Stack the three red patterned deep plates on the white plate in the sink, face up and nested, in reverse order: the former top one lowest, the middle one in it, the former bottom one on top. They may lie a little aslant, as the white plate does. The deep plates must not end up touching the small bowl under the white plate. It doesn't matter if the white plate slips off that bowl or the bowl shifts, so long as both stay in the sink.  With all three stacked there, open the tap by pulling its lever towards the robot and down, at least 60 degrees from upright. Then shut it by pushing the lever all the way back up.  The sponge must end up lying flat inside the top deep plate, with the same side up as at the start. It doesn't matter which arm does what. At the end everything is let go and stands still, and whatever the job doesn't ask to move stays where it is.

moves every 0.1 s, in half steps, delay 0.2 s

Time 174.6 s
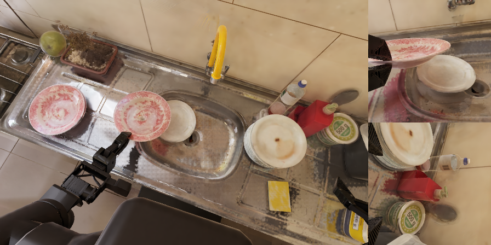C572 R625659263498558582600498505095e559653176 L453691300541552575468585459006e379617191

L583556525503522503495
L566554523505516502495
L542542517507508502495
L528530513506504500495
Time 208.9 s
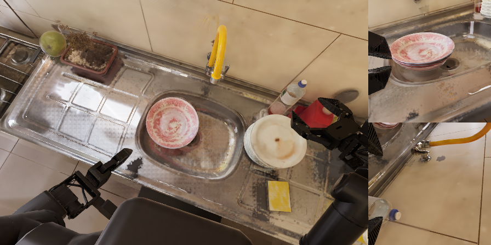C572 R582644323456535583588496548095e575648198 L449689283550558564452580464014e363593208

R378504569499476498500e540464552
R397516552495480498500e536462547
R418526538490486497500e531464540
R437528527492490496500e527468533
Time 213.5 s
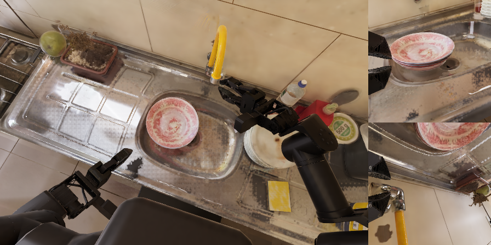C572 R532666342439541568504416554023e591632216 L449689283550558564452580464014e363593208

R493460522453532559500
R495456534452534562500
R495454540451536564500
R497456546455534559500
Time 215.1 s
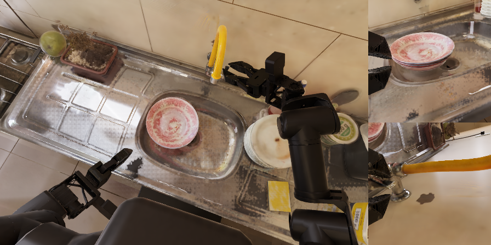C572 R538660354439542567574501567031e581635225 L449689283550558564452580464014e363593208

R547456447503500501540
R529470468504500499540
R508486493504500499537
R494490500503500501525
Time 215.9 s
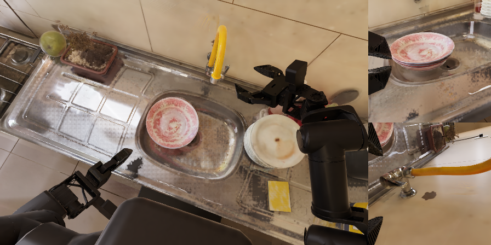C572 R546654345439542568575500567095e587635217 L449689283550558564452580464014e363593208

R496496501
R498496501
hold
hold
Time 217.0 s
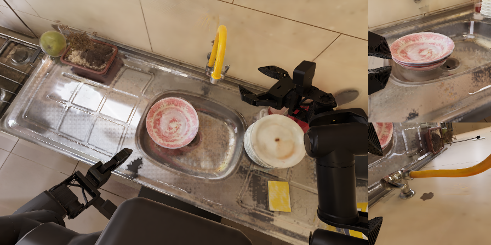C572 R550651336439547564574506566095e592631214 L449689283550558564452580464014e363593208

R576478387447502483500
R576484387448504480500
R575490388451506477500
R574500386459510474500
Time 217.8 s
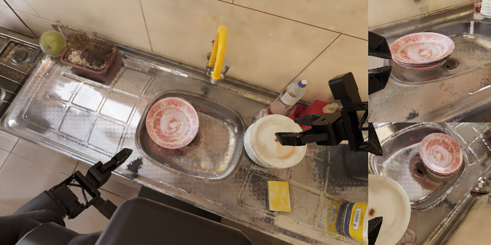C572 R576651288460588524585526546095e612597202 L449689283550558564452580464014e363593208

R553560377501532478500
R544578374504534482500
R530560406498522488500
R527570392498524488500
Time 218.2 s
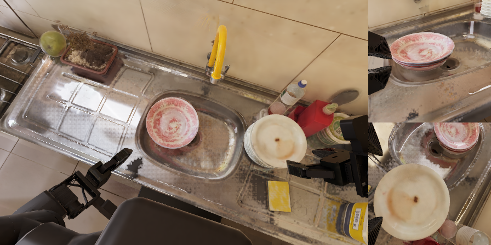C572 R585660269479591536596511527095e614582178 L449689283550558564452580464014e363593208

R524584400510532488500
R522610367507536489500
R508616380500532494500e482486468
R500614406497528497500e506532494
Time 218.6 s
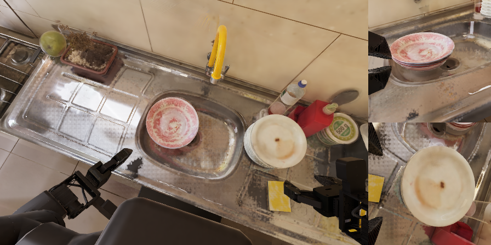C572 R591675252495589546600502507095e609565163 L449689283550558564452580464014e363593208

R493590456496516501500
R492574477492508503500
R497538497
R494514496
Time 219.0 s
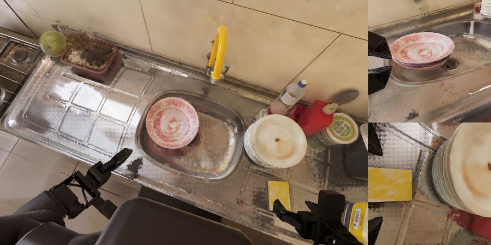C572 R591693242503590544600500493095e608567161 L449689283550558564452580464014e363593208

hold
R501502497
R501502497
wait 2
R500532500499498498500
R499560503
R493570505
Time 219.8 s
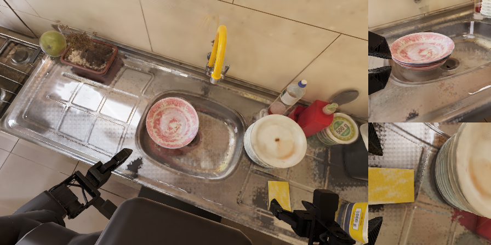C572 R591697242503590544600499494095e610572163 L449689283550558564452580464014e363593208

R495566508
R496538508501500502463
R494514502501500502463
R498502501500500500468
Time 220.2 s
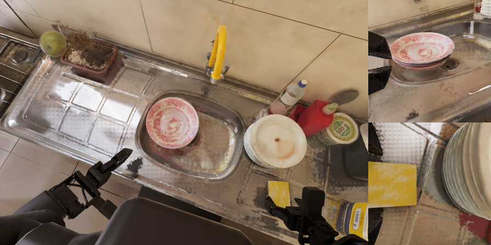C572 R591709243503590544600500494092e612581167 L449689283550558564452580464014e363593208

R499500498500500500482
R498500501500500500494
R497500499500500500494
R499500498500500500494
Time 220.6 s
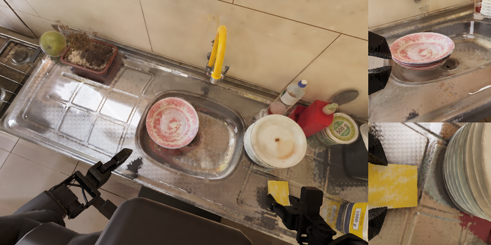C572 R591709243503590544600500494065e612582167 L449689283550558564452580464014e363593208

R501492497500500500504
R501482497
R503464497
R504450499
R505464502
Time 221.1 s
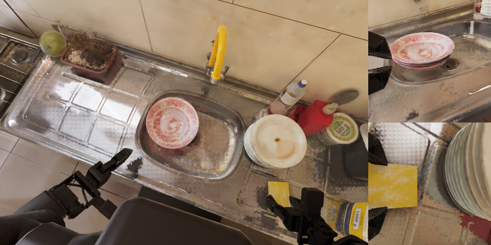C572 R590706242502590543600500494065e612580166 L449689283550558564452580464014e363593208

R503486503
R501496504
R501496504
R501496504
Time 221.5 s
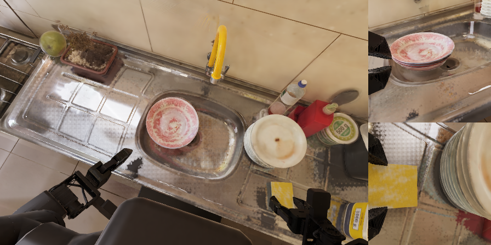C572 R591702242503590544600500494065e611575164 L449689283550558564452580464014e363593208

R501498504
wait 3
R489474500
R478450497499498503500
R444438505499494504500
R412436510498494507500
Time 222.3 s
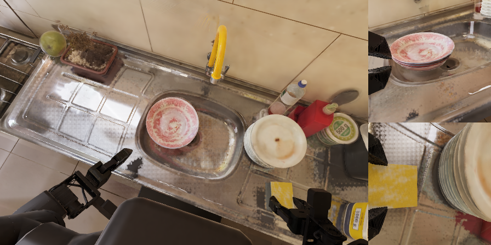C572 R588697241501590543600501494065e611574164 L449689283550558564452580464014e363593208

R382446526499492509500
R373454542499490509500
R363466562500488513500
R366474578503488514500
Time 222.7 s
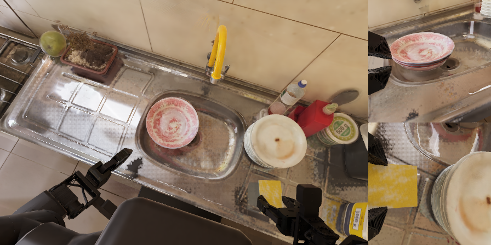C572 R568687244495592540600506498065e611577167 L449689283550558564452580464014e363593208

R371484589504488511500
R376490598505490509500
R377494606507492508500
R380498609506492506500
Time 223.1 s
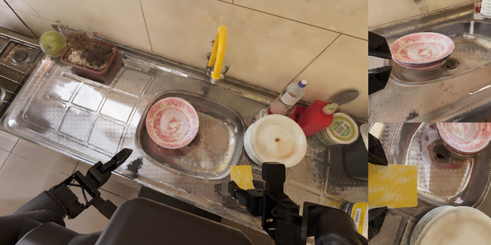C572 R543684260487591540599512505065e612599184 L449689283550558564452580464014e363593208

R384504610506492504500
R389508610508494504500
R391516609507494502500e412574615
R394522608508494497500e403560607
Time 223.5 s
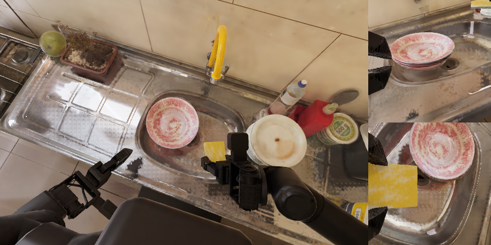C572 R522685282484589543599514509065e601620209 L449689283550558564452580464014e363593208

R396530606509496497500
R397536603509496497500
R401556591508496497500
R408570586507496495500
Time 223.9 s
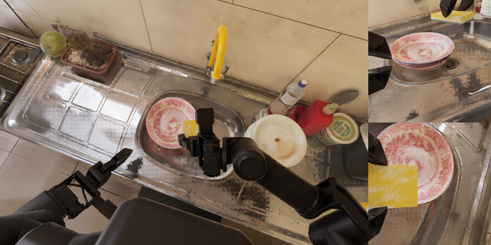C572 R502691304485586548599511512065e583630228 L449689283550558564452580464014e363593208

R434586553505496496500
R458588530
R482576509
R491558499
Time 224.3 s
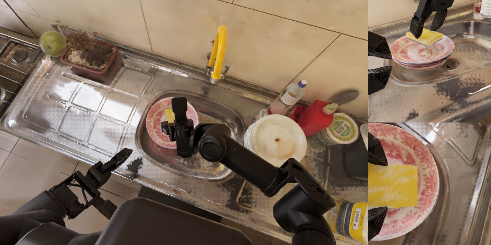C572 R489704317485584552598509515065e568634238 L449689283550558564452580464014e363593208

R495530498
R498514494
R499504496
R499504498
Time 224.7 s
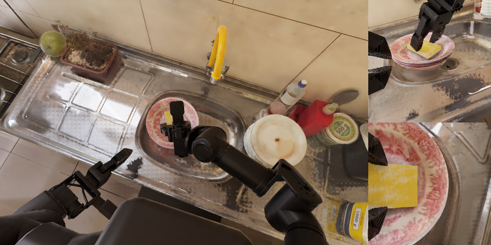C572 R488713318485584552599508515065e563636238 L449689283550558564452580464014e363593208

R499504498
hold
hold
hold
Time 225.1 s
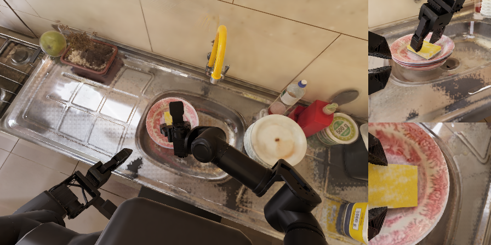C572 R487713318485584552599508515065e563636238 L449689283550558564452580464014e363593208

hold
R500500500500500500524
R500500500500500500524
R500500500500500500518
R500500500500500500508
R500498500
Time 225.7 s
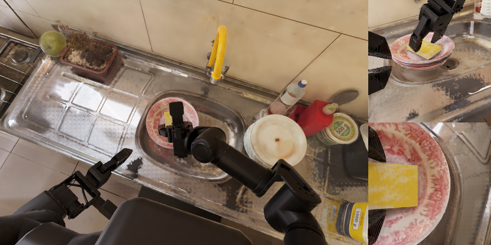C572 R487714318485584551599508515087e563636238 L449689283550558564452580464014e363593208

R500498500
R501500502
hold
R504486499
R505474496
R516448490
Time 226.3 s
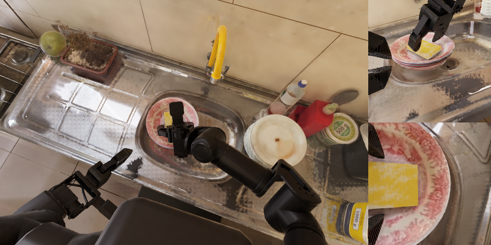C572 R487713317485585551599508515089e564636238 L449689283550558564452580464014e363593208

R526426482
R537414474
R547412466
R554428461
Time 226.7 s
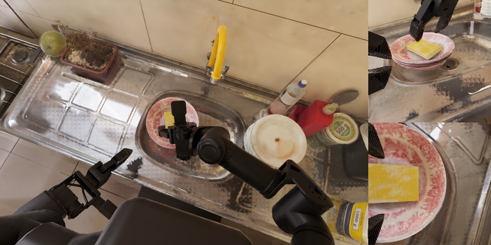C572 R491700313485585551599508515089e571634235 L449689283550558564452580464014e363593208

R556442461
R536470476
R513492495
hold
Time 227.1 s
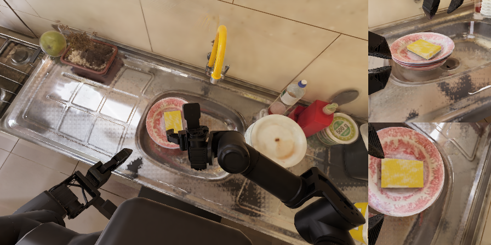C572 R501689306485584552599508515089e581631231 L449689283550558564452580464014e363593208

hold
hold
hold
hold
